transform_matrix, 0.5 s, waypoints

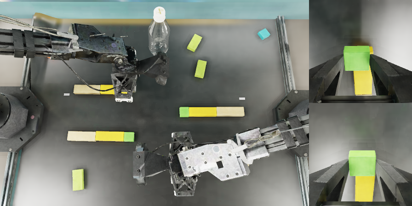R -123 -66 44, 1 0 -100, 100 4 1, 28. L 111 92 43, 0 1 -100, -100 2 1, 29. Camera -134 0 704, 27 1 -96, 2 -100 -1
right matrix: -0.040 0.999 0.005 -0.123 0.999 0.040 -0.005 -0.066 -0.005 0.005 -1.000 0.044; gripper: 0.028
left matrix: -0.023 -1.000 -0.005 0.111 -1.000 0.023 0.013 0.092 -0.013 0.005 -1.000 0.043; gripper: 0.029

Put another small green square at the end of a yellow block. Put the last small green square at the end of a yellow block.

right matrix: -0.005 1.000 0.005 -0.118 1.000 0.005 0.003 -0.075 0.003 0.005 -1.000 0.028; gripper: 0.018
left matrix: -0.024 -1.000 0.004 0.103 -1.000 0.024 -0.004 0.073 0.004 -0.004 -1.000 0.029; gripper: 0.018
